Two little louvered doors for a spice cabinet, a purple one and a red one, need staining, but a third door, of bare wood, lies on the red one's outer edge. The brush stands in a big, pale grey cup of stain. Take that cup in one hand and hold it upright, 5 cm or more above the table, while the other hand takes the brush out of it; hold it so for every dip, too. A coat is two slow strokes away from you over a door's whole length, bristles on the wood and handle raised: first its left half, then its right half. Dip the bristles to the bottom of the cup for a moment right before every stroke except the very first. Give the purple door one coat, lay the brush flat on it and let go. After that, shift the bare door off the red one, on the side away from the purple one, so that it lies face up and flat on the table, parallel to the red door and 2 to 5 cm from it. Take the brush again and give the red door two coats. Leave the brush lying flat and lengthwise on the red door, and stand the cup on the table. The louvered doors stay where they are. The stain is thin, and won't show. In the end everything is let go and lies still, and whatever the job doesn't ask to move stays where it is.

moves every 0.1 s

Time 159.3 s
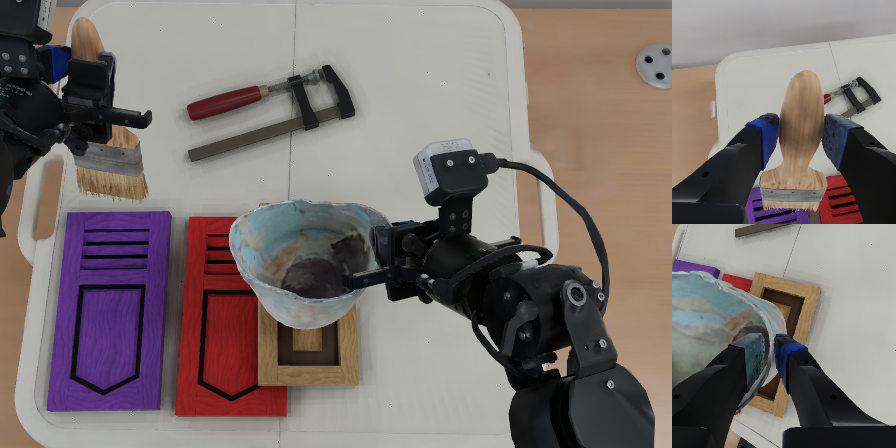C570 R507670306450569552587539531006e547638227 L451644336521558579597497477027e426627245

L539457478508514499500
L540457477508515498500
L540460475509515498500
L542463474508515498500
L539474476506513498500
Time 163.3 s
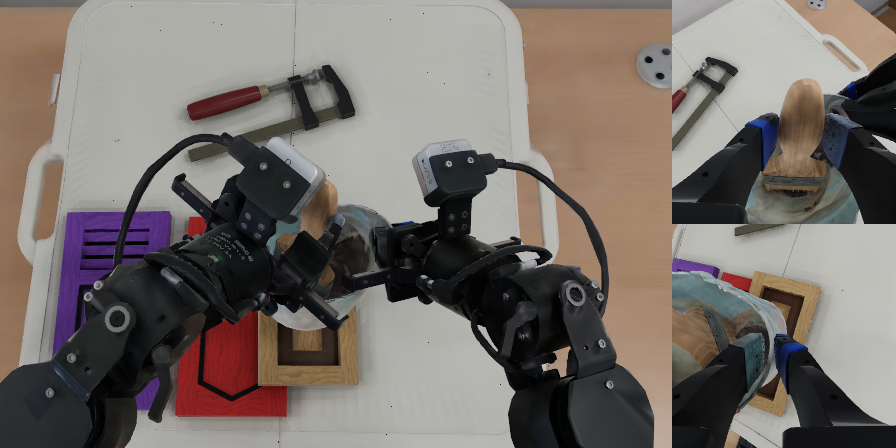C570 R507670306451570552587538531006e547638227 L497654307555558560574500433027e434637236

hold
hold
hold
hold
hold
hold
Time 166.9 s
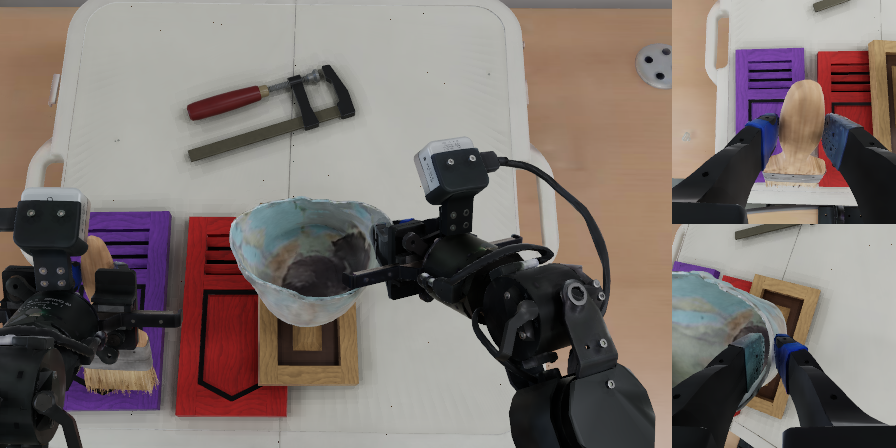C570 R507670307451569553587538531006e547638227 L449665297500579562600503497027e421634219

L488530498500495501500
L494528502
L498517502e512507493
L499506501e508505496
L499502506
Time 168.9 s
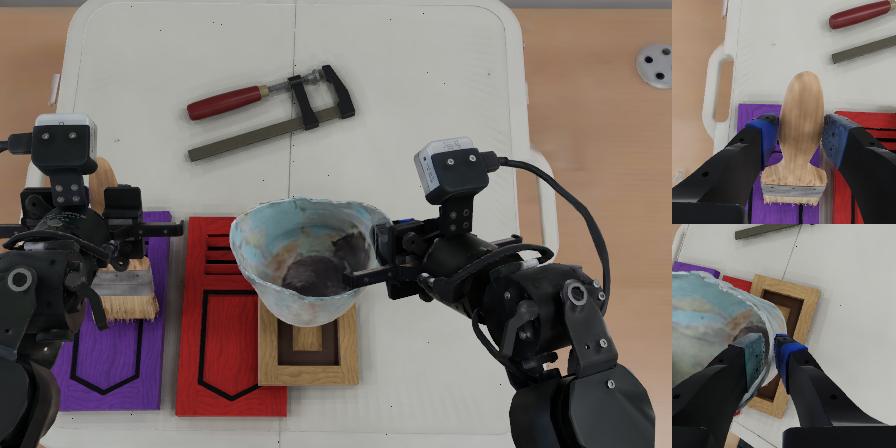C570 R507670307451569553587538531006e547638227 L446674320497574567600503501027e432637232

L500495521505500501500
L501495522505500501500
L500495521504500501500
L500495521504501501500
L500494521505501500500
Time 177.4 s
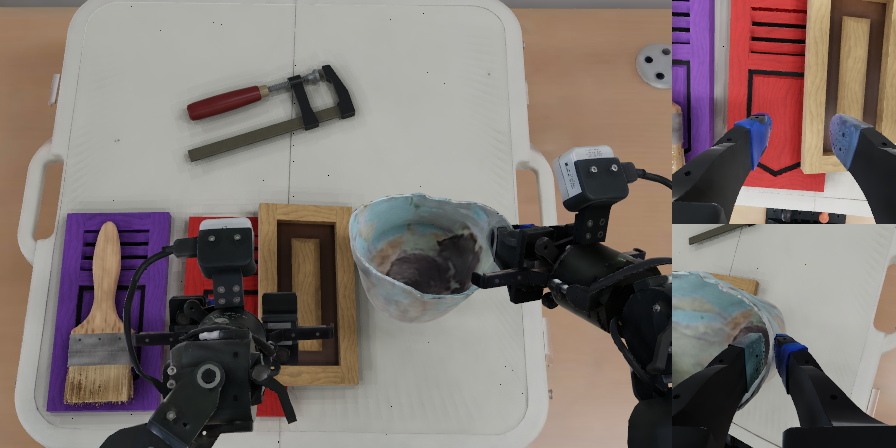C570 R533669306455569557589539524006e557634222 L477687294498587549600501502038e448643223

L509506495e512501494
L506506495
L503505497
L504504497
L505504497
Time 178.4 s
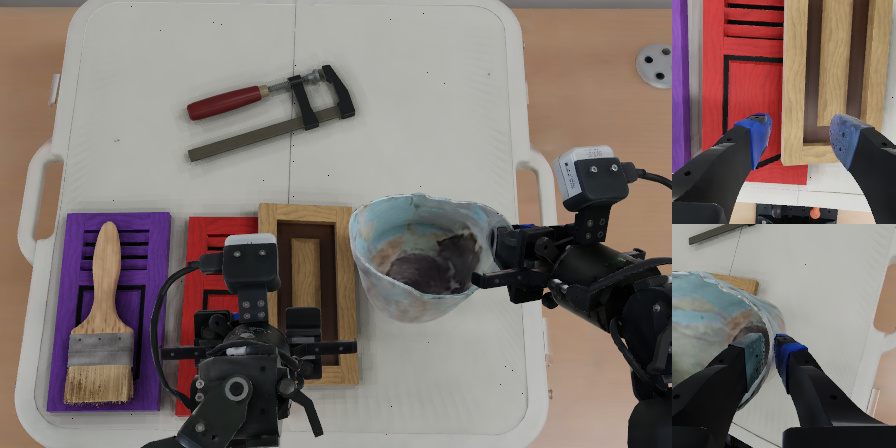C570 R533669306455569557589539524006e557634222 L482690292499588548600500502038e453643221

hold
hold
hold
L499510500
L499521500
L499528498
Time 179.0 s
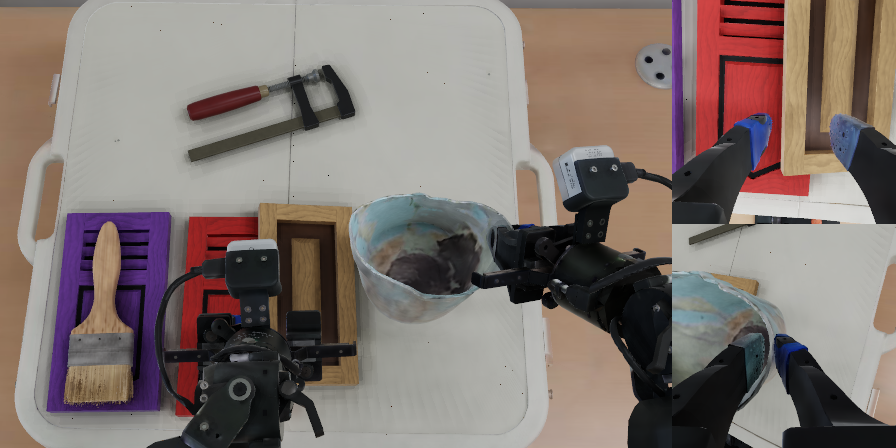C570 R533669306455569557589539524006e557634222 L482695292499587549600500502038e453643221

L498527498
L498521499
L499515500
L500507501
L500501502
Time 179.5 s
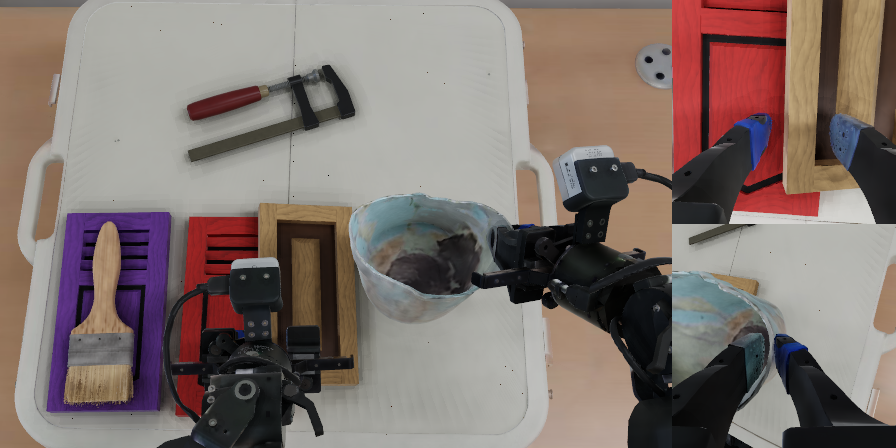C570 R533669306455569557589539524006e557634222 L481703291499588547600501502038e455643221

L500498503500500500462
L500498503500500500462
L500498502500500499477
L501498502500500499481
L500499501500500500481
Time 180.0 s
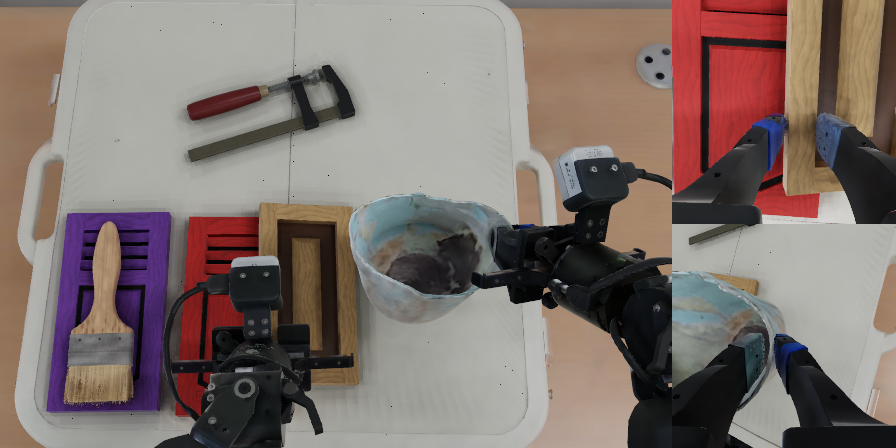C570 R533669306455569557589539524006e557634222 L481703291499588547600500502020e455643221

L500499501500500500481
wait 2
L504496498
L510492496
L520493492
L527498489500502499490e507499498
L529502486499503499490e508499498
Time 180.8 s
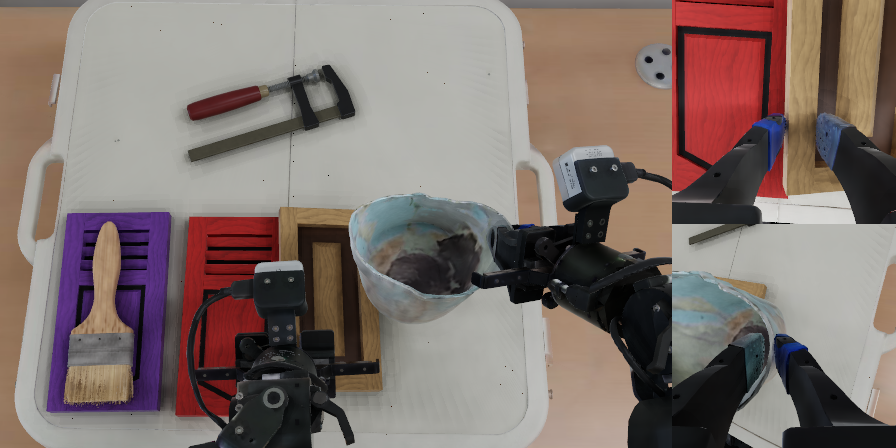C570 R533669306455569557589539524006e557634222 L488701288499589546600500502020e458643221

L527502487500504500490
L523504491502503500490
L520508492
L510514493
L504514499
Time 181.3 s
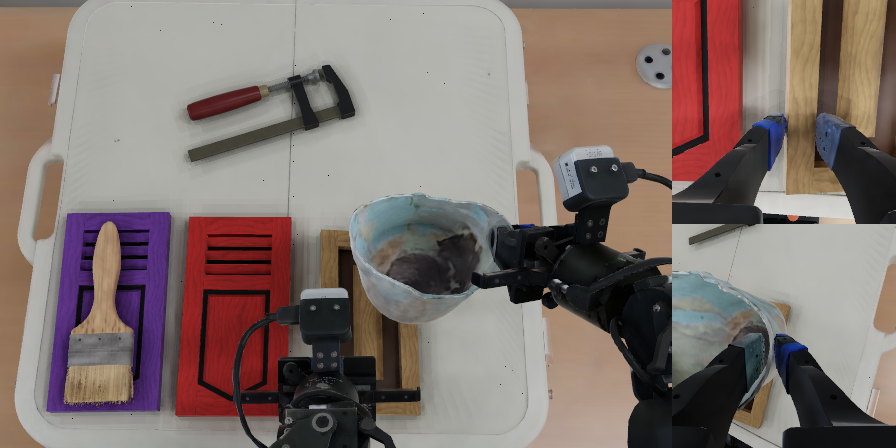C570 R533669306455569557589539524006e557634222 L497705284501588547600499499019e461642222

L501509501
L500503500
L500500500500501501516
L500500499500501501516
L500500500500500501514
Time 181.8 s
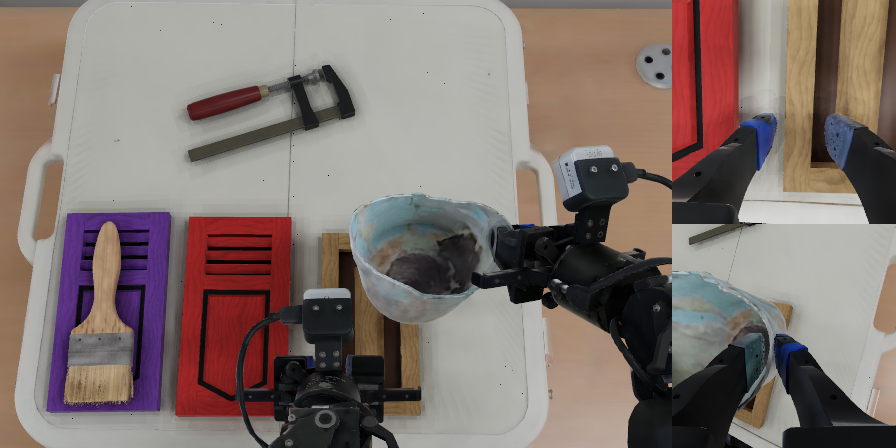C570 R533669306455569557589539524006e557634222 L497706285501588548600500499033e461642223

L500501498
L500501499
hold
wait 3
L499482500
L499464500
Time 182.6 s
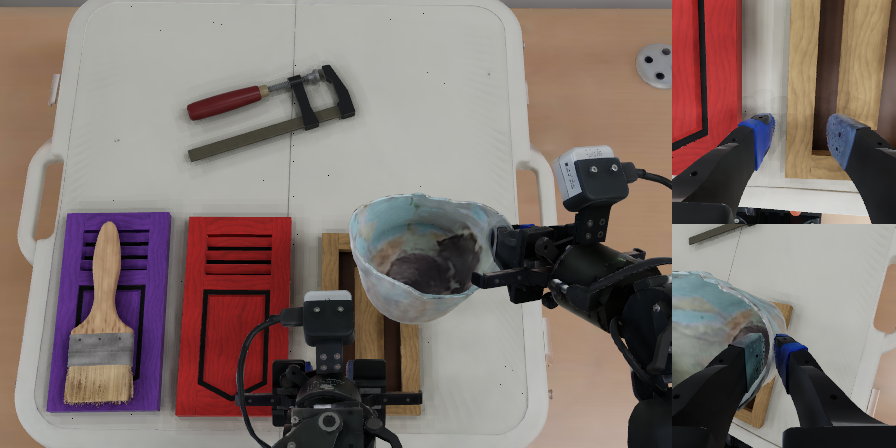C570 R533669306455569557589539524006e557634222 L497702284499589546600502499034e459642223

L484459512501501498500
L468467516497499497500
L454481521497498501506
L461486523499499500506e485499507
L465493518497499500500e490499505
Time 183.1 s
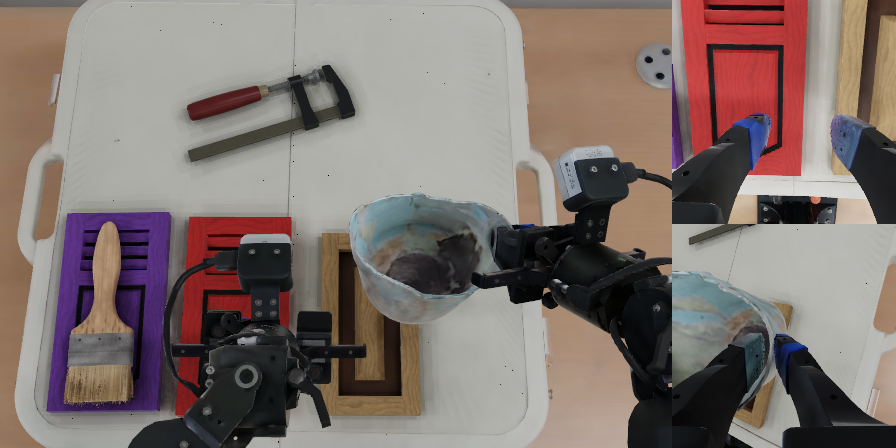C570 R533669306455569557589539524006e557634222 L483691291501591540600500498039e450642226

L474496512498498500500
L473496512498499501500
L470496513496500500500
L461494518497498501500
L472496514
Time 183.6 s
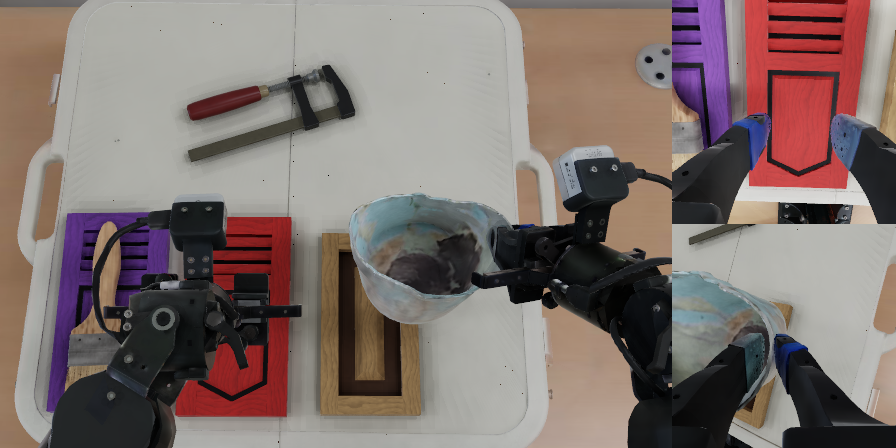C570 R533669306455569557589539524006e557634222 L469689297501593536600500499040e444641231

L473497512497499501508
L469497512495500500508
L460494518496498501500
L471496513
L473496512498499501500
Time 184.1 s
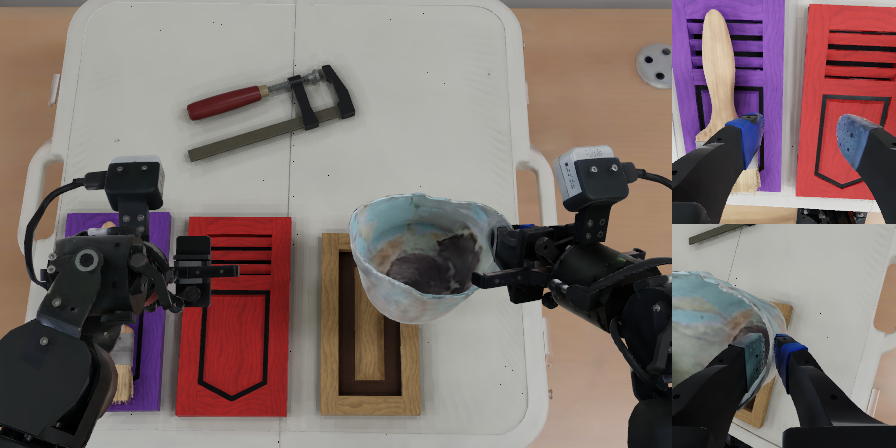C570 R533669306455569557589539524006e557634222 L457688303501595530600499499047e439638237

L472497511497500500500
L467496513497498501500
L473496511497498501500
L483497507
L487501505499500500505
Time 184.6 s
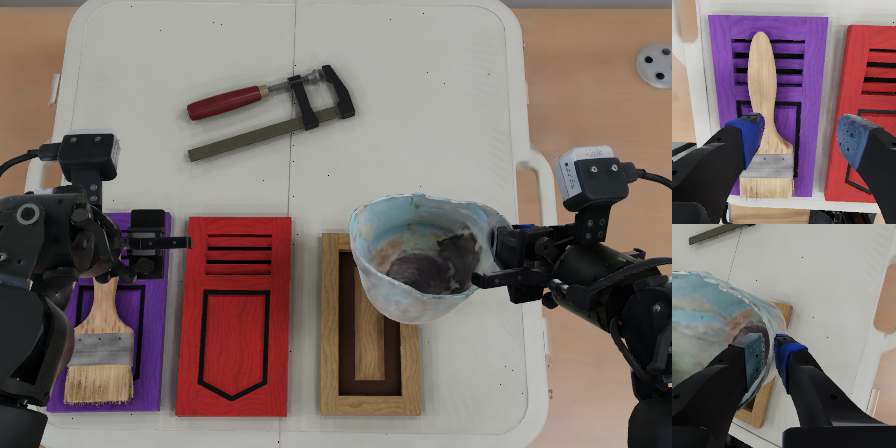C570 R533669306455569557589539524006e557634222 L447687308500597526600500500048e436634242

L487504504498500500505
L487504504
L489502506
L490502505
L490502505500499500500
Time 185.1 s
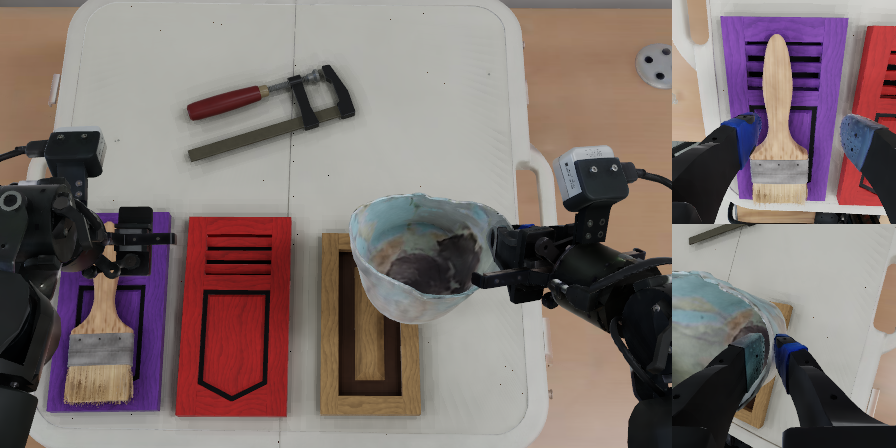C570 R533669306455569557589539524006e557634222 L443689309500597523600500500051e436633244

L490502505
L491502505
L493501504
L495499503
L497499503
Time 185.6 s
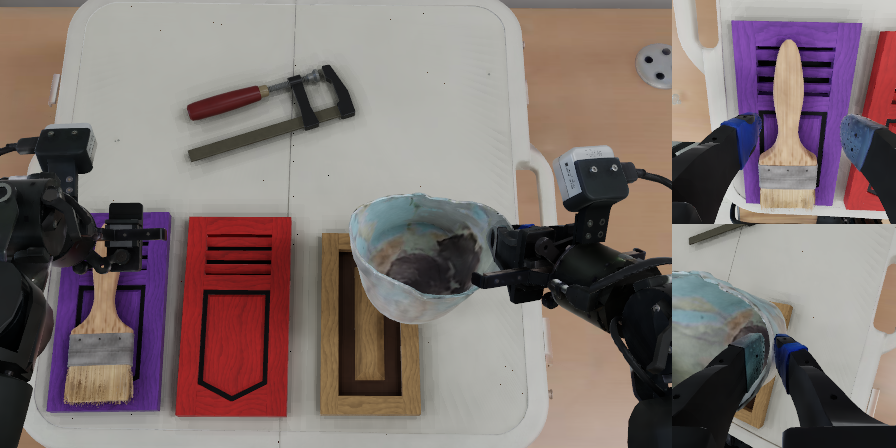C570 R533669306455569557589539524006e557634222 L440690310500598522600500500051e436632245

L497499502
L498499502
L498499502
L498499501
hold
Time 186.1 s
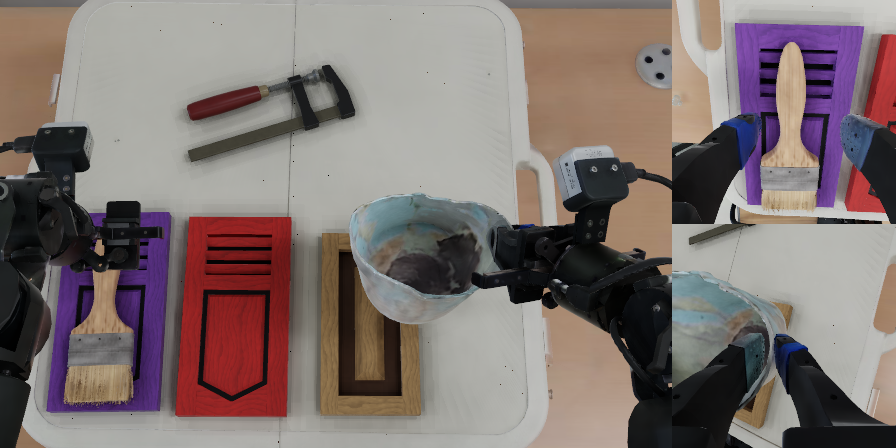C570 R533669306455569557589539524006e557634222 L440690311500597523600500501051e436632245

hold
hold
hold
L499512500
L498524501499499500500
L498531497497498500500
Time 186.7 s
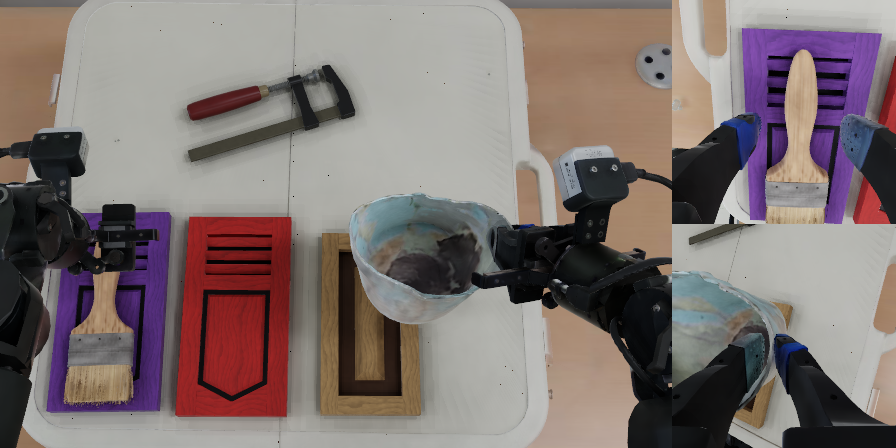C570 R533669306455569557589539524006e557634222 L438696311499597524600500502051e436631247

L501531497
L501523498
L501518497
L502509499
L502503499
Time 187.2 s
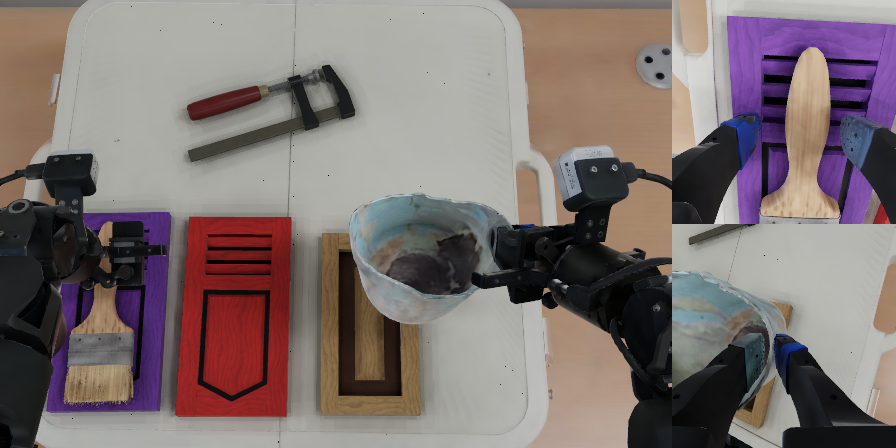C570 R533669306455569557589539524006e557634222 L437704311499597522600500503051e440629251

L502500501500500501460
L502500501500500501460
L502500500500501500463
L502500500500501500474
L501500500500500500474
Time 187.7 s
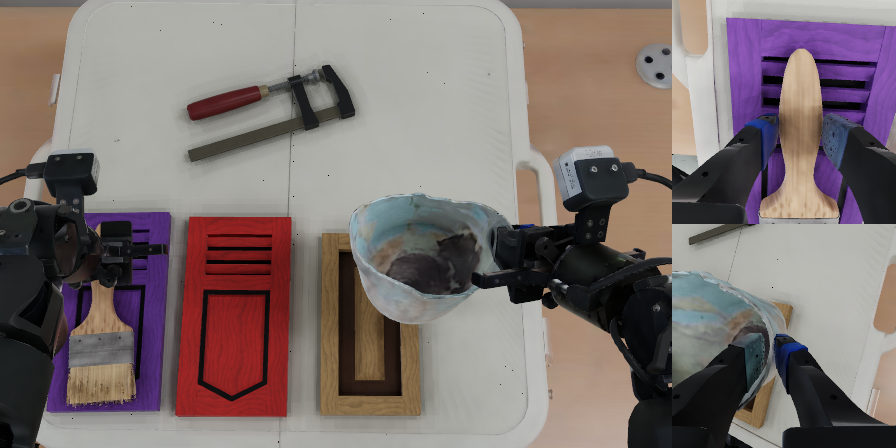C570 R533669306455569557589539524006e557634222 L438704311499597523600500503027e440629251

L501500499500500500474
hold
hold
L501483500500501500490
L503465501501501500490
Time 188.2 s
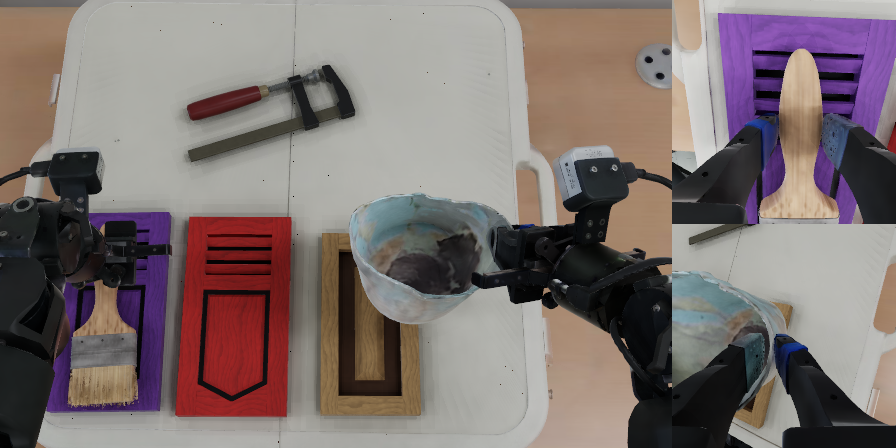C570 R533669306455569557589539524006e557634222 L439701310500598521600500502027e439631248

L513454505508506497490
L522451506513510494490
L528457502514512493490
L527461500514512493490
L526463498514512493490
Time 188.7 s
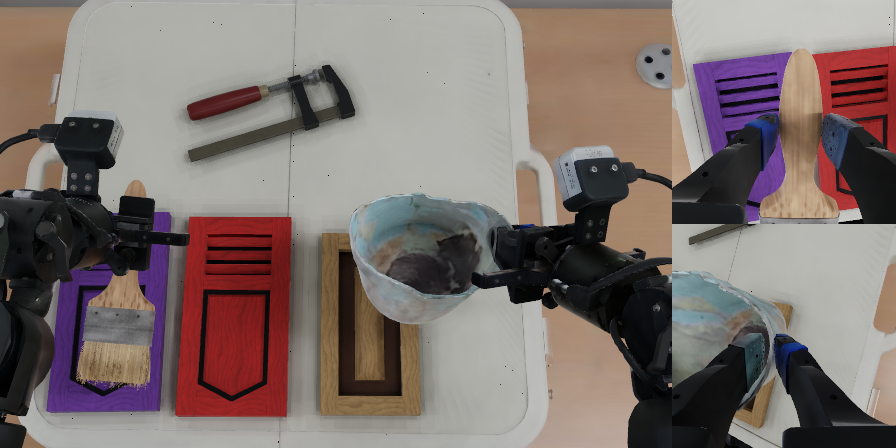C570 R533669306455569557589539524006e557634222 L452679313516590541598490483027e434635239

L524462497514512494490
L524462495514512494490
L523462494513512494490
L522463493513512494490
L521463492514512493490
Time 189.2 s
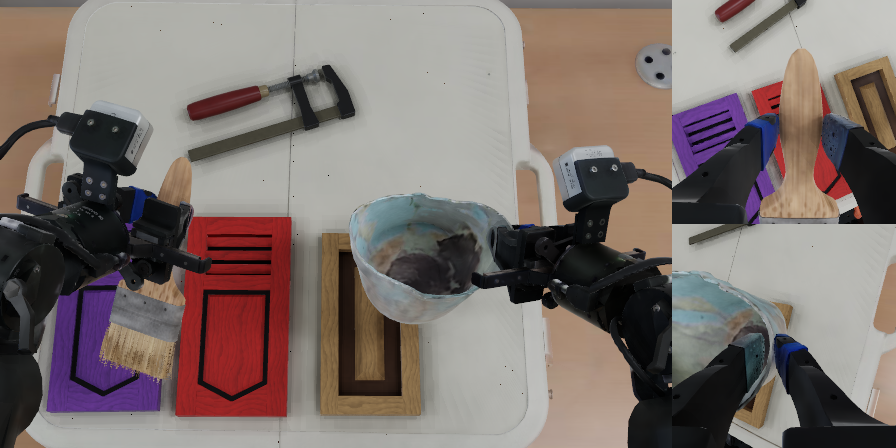C570 R533669306455569557589539524006e557634222 L465661310537576554590485459027e431637232

L520463490514512493490
L519463491515512494490
L518463490515512494490
L517464488515512493490
L516465487515511493490
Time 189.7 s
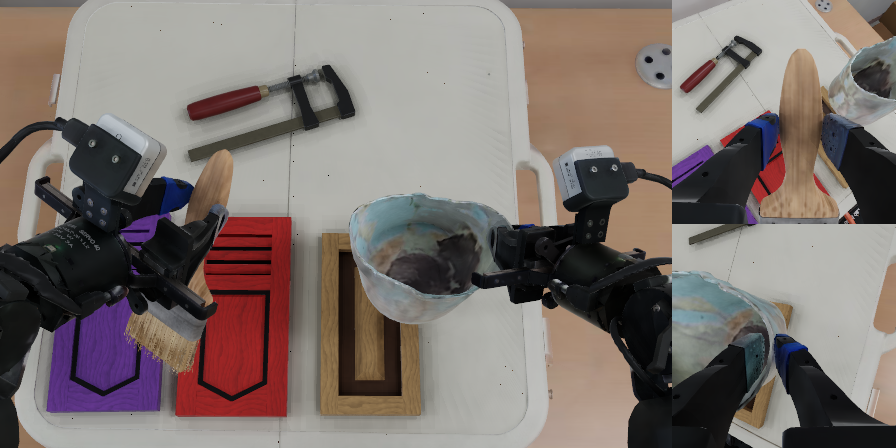C570 R533669306455569556589539524006e557634222 L476643304558555559577487437027e429637228

L516466487514511494490
L519466487514512494490
L520466488515512493490
L527468489515512493490
L533469491514511493490
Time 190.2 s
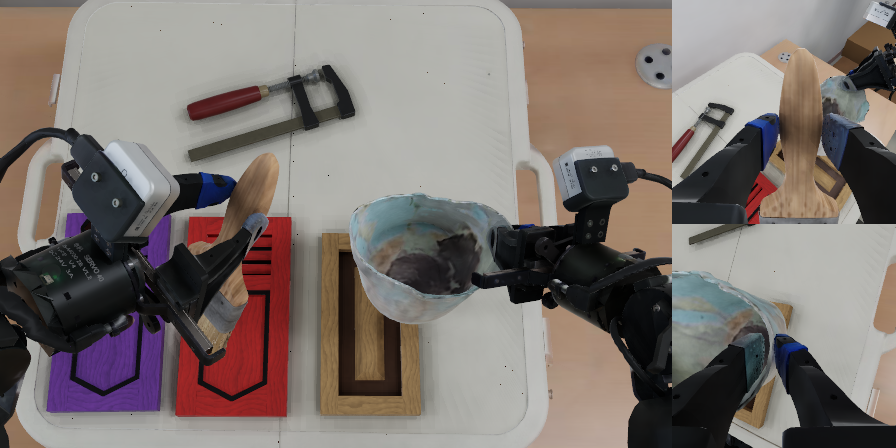C570 R533669306455569556589539524006e557634222 L487628298575534556561496421027e429637227

L538477498509508495490
L538484505506505497490
L538488508504504497490
L537492510502502498490
L536493511
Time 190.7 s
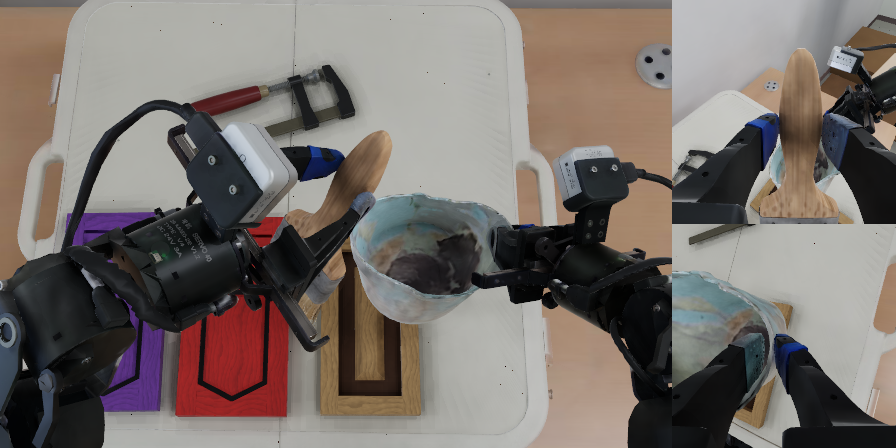C570 R533669306455569556589539524006e557634222 L505623301580527553555501417027e439639235

L537494512
L524495508
L524496508
L529496511e509491519
L538496511e512488523
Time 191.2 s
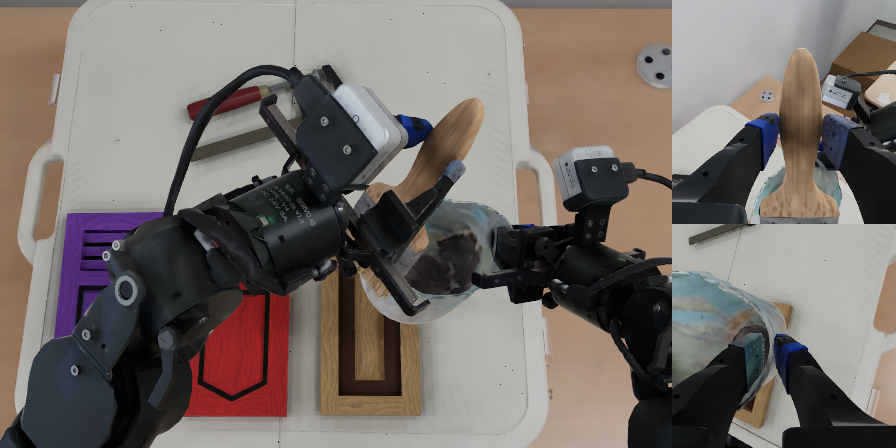C570 R533669306455569556589539524006e557634222 L520622306580526553555500417027e448637242

L524497507
L518510506
L517522508
L518530506e500497504
L511533502e493499502
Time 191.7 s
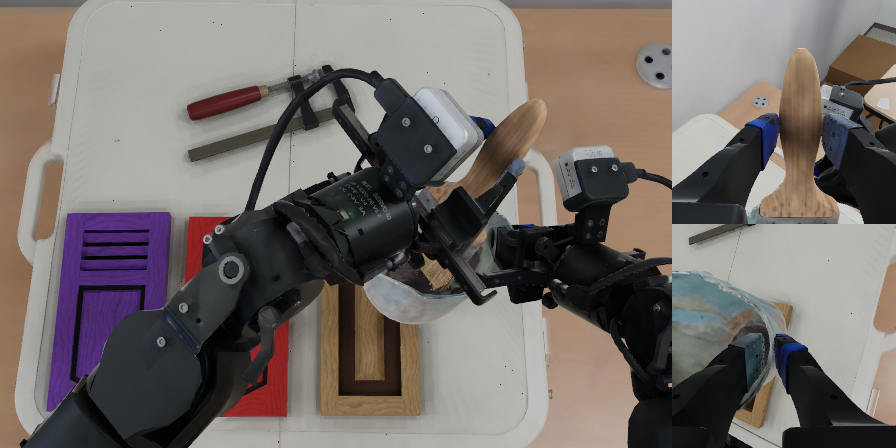C570 R533669305455569556589539524006e557634222 L530629308581525553554500416027e451635245

L502537501
L497541501
L498529499
L499528499
L499532500e495500500
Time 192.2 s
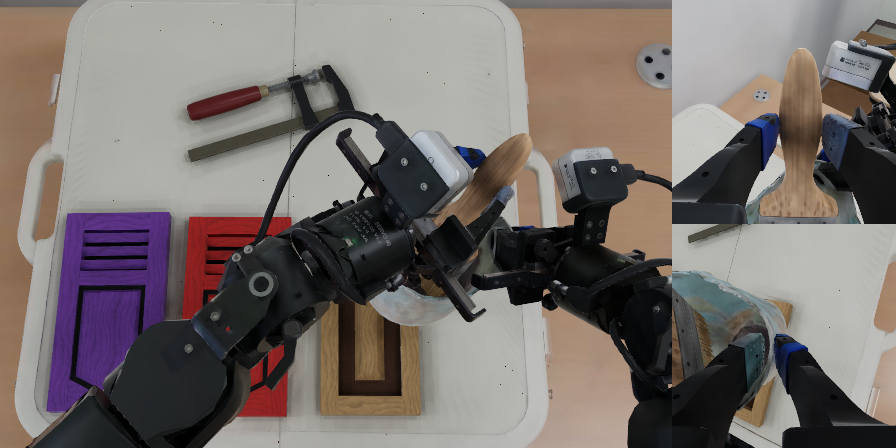C570 R533669305455569556589539524006e557634222 L531643309581524553555500416027e449636243

L498536499e495499501
L497534500
L498527501
L499519500
L501507499
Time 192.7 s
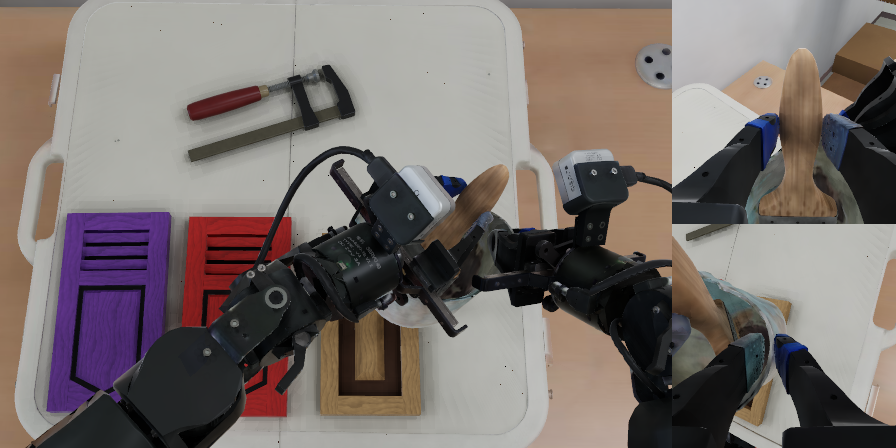C570 R533670305455570556589539523006e557635222 L529656309580526554556501417027e449636243

L502501498
L499500496497501503490
L496498495495501506490
R500498501 L493496493493500509490
R500497501 L489496494492500511490e487494508
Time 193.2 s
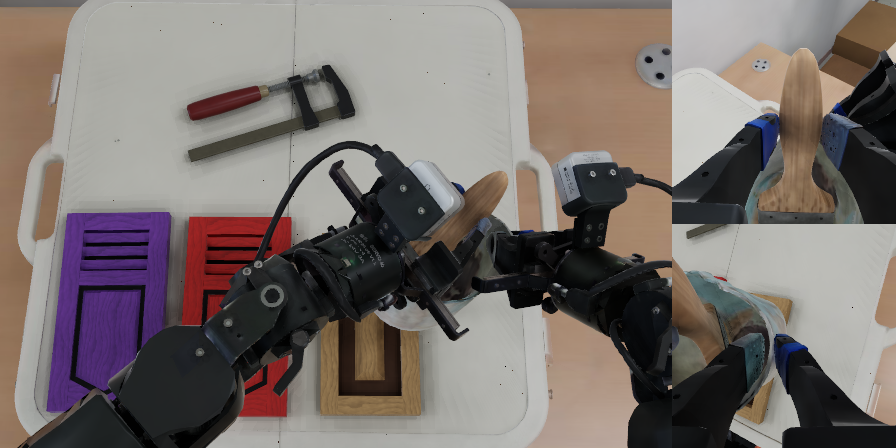C570 R533670305455570555589539523006e557635222 L528656308577537551556500417027e448635244

R501498501 L493496495495501507490e489493509
R501498502 L495498495496501507490
R502501500 L494499495495500508490
R502500501 L493498494494501509490
L494499496496501506490
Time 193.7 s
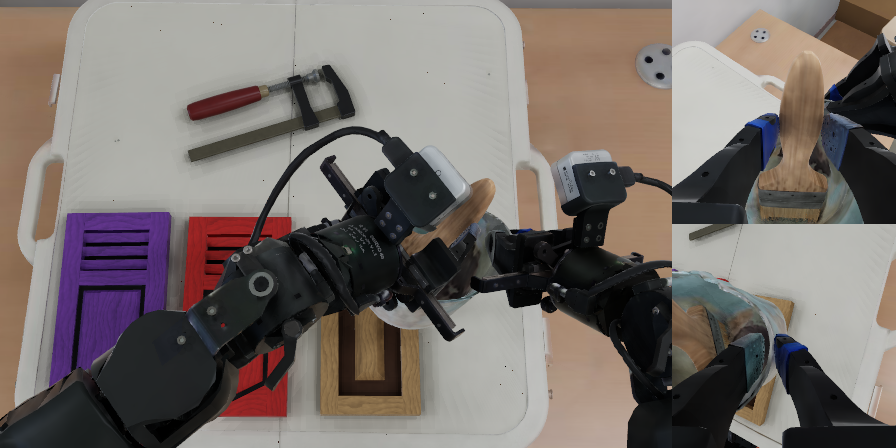C570 R532670305454569556589539524006e557635222 L525654306572551547555500416027e445633247

L494499496496500506490
L493499496495500507490
L494500496495500506490
L496500498498500503490
L497500499e496497503
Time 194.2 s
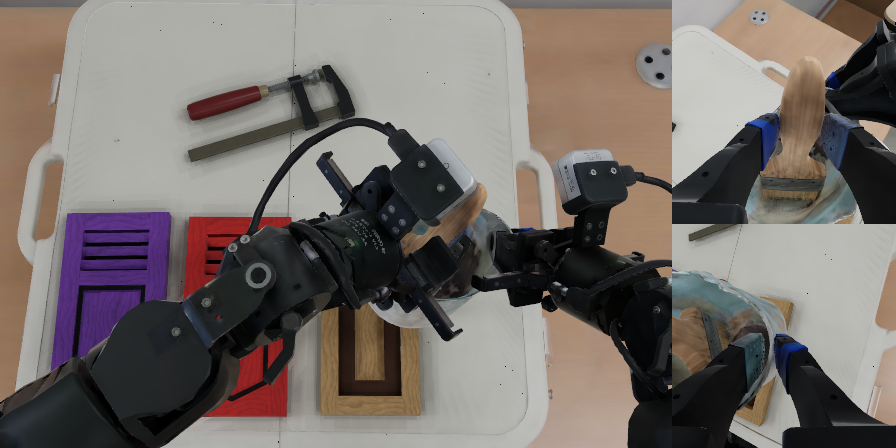C570 R533670305455570556589539524006e557635222 L524654304568558545555501416027e445631249

L498501499e496497503
L498502499
L498501499
L498502499
L498501500
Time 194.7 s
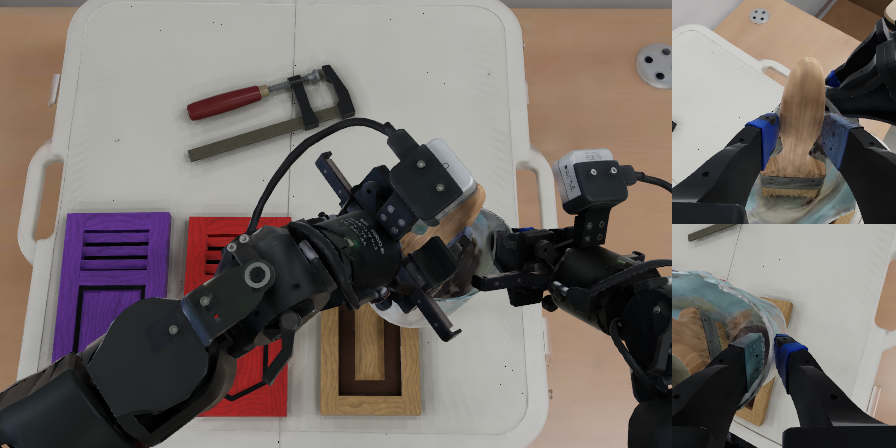C570 R533670305455570556589539524006e557634222 L523654304568558545555501416027e444631250

hold
hold
hold
hold
L501486501502499495504
L502470502505499490500
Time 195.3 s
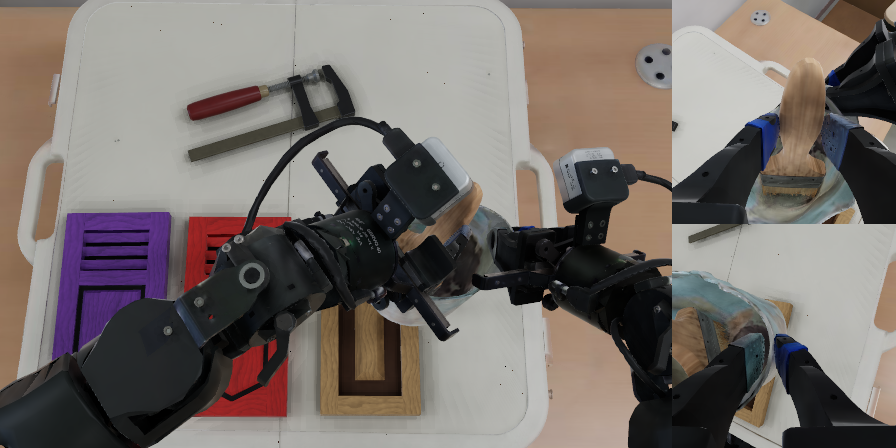C570 R533669305455569556589539523006e557634222 L523651304569556546555500416027e443630250

L504452502506499488500
R499502498 L506440502506500489500
R499502497 L504435502505500494500
R499502498 L502433503504499497500
R499502498 L490444500501494499500
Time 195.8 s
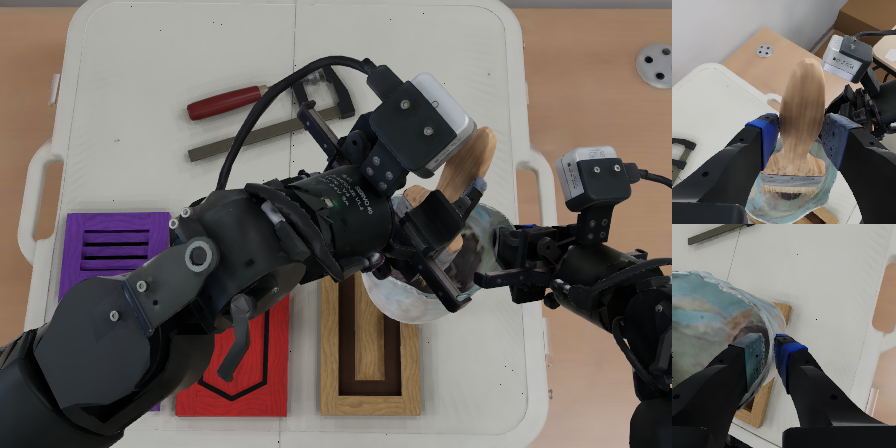C570 R533669306455569557589539523006e558634222 L522628305571550550558499419027e442627254

R499502498 L481455494500489500500
R499502498 L473477490499486501500
R499501499 L468491491499485502500
L480498494499491501500
L482503494498491501500
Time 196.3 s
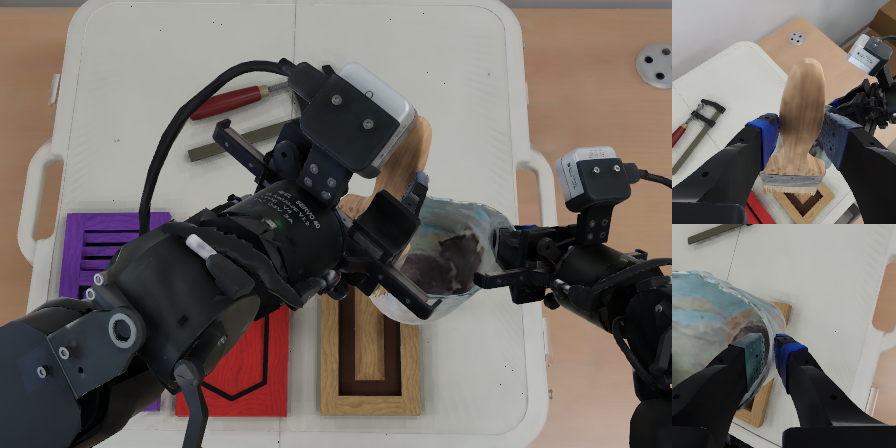C570 R533669305455569556589539523006e558634222 L509621301557555561574498433027e438625255

L474509493497486502500
L479507494498490501500
L482511494498492500500
L477517495497488501500
L478520494497489501500
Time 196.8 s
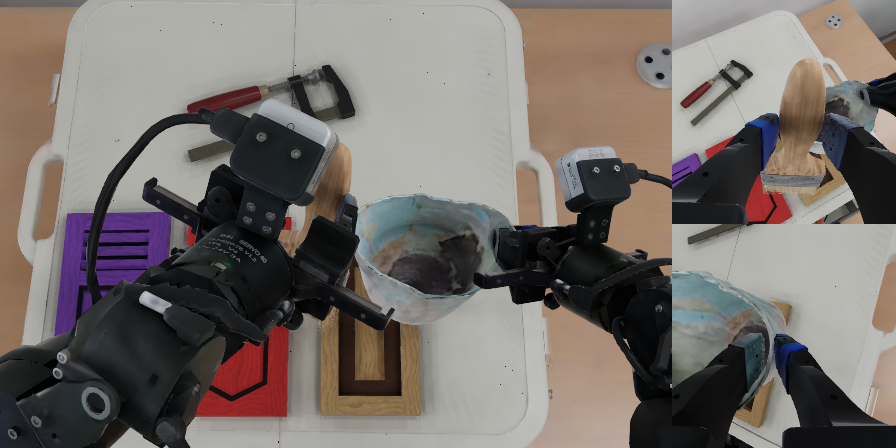C570 R533669305455569556589539523006e558634222 L497628299541561568587498450027e433627250

L481521494497491500500
L480525495497489500500e498518474
L479527497498488500500e502522469
L489517496498494498500
L490516496498494498500
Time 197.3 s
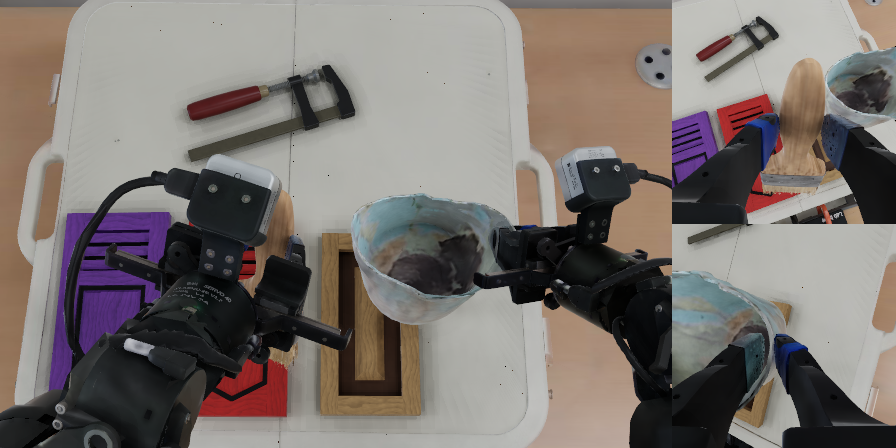C570 R533669305455569556589539523006e558634222 L487641297528566570593497465027e430634239

L483518500500491498500
L478527498498489499500e506516465
L485518499499492500500e513516472
L488519497497492498500
L483522498498490498500
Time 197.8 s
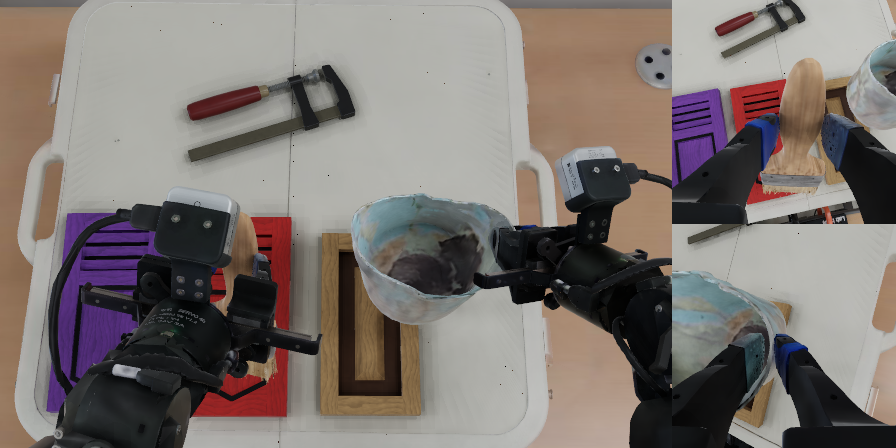C570 R533669305455569556589539523006e558634222 L479651295519568571597496478027e431638227

L477528498498488499500e509509468
L484519498498492500500e515509474
L487519497498492499500
L485519498499492499500
L483522497498492500500
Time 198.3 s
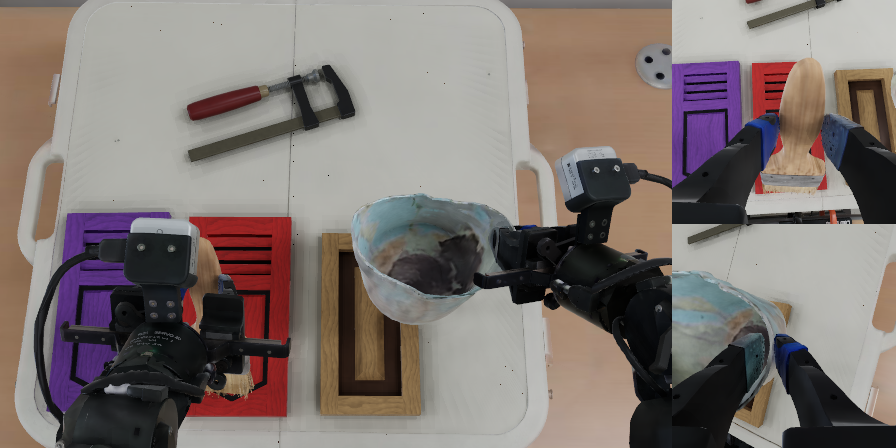C570 R533669305455569556589539523006e558634222 L471662294509571570600496491027e434641217

L486518499499493500500e518505480
L490511501500494499500e523506482
L496510499500495497500
L496509501501497499500
L497509501
